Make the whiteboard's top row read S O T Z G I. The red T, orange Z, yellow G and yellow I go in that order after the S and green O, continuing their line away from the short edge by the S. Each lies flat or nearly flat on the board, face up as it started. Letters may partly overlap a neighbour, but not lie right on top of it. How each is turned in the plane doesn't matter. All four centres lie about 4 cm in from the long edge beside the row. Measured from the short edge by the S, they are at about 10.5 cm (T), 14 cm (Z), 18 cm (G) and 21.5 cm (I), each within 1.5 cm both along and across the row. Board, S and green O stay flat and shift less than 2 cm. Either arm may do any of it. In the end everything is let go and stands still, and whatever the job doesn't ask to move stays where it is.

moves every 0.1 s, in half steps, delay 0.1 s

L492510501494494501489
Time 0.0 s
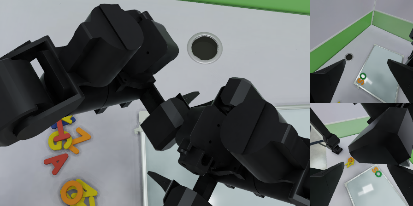C571 R503656290431563535546501589086 L507655316566563541553500415085

L482518500490488503489
L460542500477472508486
L442558500467460509492
L428576501459452512484
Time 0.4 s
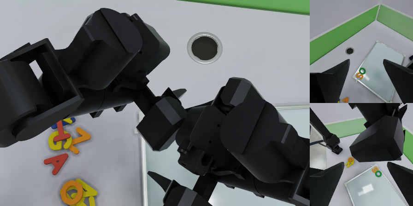C571 R503656290431563535546501589086 L502661316558570541564493423062

L422582500457450513495
L422584500455448513484
L421584498455448513495
L421586498455448513483
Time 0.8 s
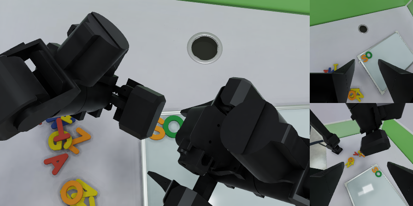C571 R503656290431563535546501589086 L486676316537586535587481455041

L423588498457450513495
L423590498457450513484
L423590498457452513495
L427590498461456510495
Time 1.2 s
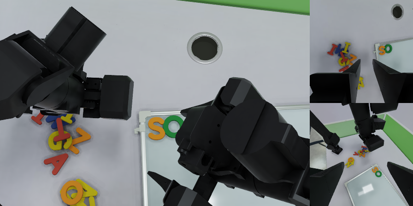C571 R503656290431563535546501589086 L470694316519597517598482495018

L433588497467460509505
L447578497475472507500
L458566500482480504500
L476548500492490503500
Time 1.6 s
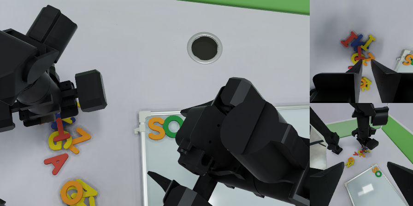C571 R503656290431563535546501589086 L458711315511599499597490523017

L488534497
L498516500
L498506500
hold
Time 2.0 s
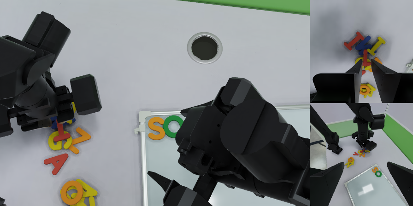C571 R503656290431563535546501589086 L456716315510599497596491526017

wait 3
L502506498500502498500
L503510494
L503518492
L503522492498500498500
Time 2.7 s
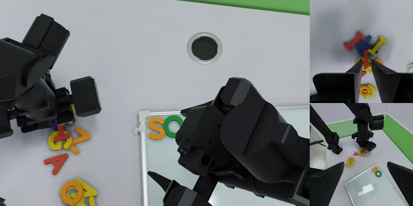C571 R503656290431563535546501589086 L456718314510599497596491525017

L503520494
L504518498
L502514500
L502510498
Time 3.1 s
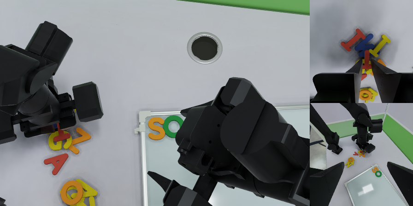C571 R503656290431563535546501589086 L456722314511599497596490525017

L502506498
L502504500
L500502500500500500483
L500500500500500500483
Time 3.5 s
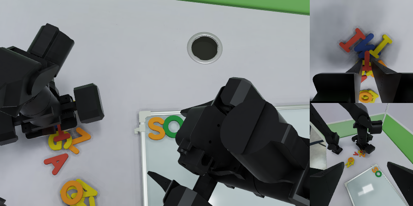C571 R503656290431563535546501589086 L456723314511599497596490525012

L500500500500500500494
L500500500500500500495
L500500500500500500495
L500492500
L500482500
L500472502
